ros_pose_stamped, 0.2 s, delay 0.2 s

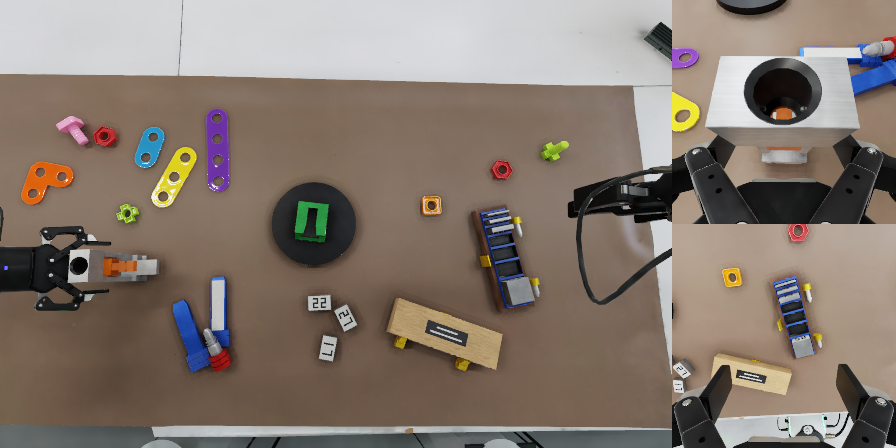R 544 -358 333, 0 1 -100, -8 -100 -1, 88. L 478 435 103, 5 -70 -71, -100 -6 -1, 87. Camera 459 9 765, 16 -2 -99, 0 -100 2
right_pose: {position: {x: 0.5438, y: -0.3577, z: 0.3326}, orientation: {x: -0.999, y: 0.041, z: 0.002, w: 0.004}}
right_gripper: {position: 0.0876}
left_pose: {position: {x: 0.4775, y: 0.4348, z: 0.1033}, orientation: {x: 0.673, y: -0.635, z: 0.278, w: 0.258}}
left_gripper: {position: 0.0871}

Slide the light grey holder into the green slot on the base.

left_pose: {position: {x: 0.4783, y: 0.4365, z: 0.1013}, orientation: {x: 0.675, y: -0.632, z: 0.276, w: 0.262}}
left_gripper: {position: 0.0876}
